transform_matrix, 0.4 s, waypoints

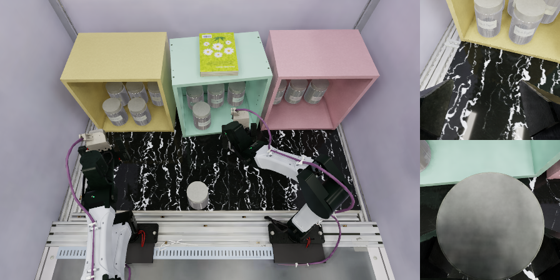R 363 -103 95, 81 -1 -58, 3 -100 6, 81. L 266 375 193, 93 24 -27, 25 -97 -1, 86. Camera -144 4 974, 49 1 -87, 0 -100 -1
right matrix: 0.584 0.034 0.811 0.363 0.066 -0.998 -0.006 -0.103 0.809 0.057 -0.585 0.095; gripper: 0.081
left matrix: 0.262 0.252 0.932 0.266 0.061 -0.968 0.244 0.375 0.963 -0.008 -0.269 0.193; gripper: 0.086

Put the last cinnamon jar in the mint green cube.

right matrix: 0.479 0.396 0.783 0.381 0.216 -0.918 0.332 -0.095 0.851 0.010 -0.525 0.121; gripper: 0.049
left matrix: 0.269 0.251 0.930 0.266 0.062 -0.968 0.244 0.376 0.961 -0.007 -0.276 0.192; gripper: 0.087
